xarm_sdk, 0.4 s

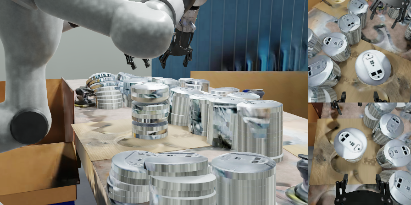R 452 -64 280, 6 54 -84, 100 -7 3, 69. L 426 174 252, 25 -48 -84, -90 -43 -2, 69. Camera -79 -1098 385, 40 90 -20, 91 -40 0
right.set_servo_cartesian([452.1, -63.9, 279.8, 178.2, -32.9, 87.0])
right.set_gripper_position(850)
left.set_servo_cartesian([425.6, 174.2, 252.0, -178.7, -33.0, -65.0])
left.set_gripper_position(850)

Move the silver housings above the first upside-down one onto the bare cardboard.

right.set_servo_cartesian([446.4, -40.8, 280.5, 179.6, -29.7, 91.7])
left.set_servo_cartesian([417.0, 171.4, 247.8, -180.2, -30.1, -68.7])
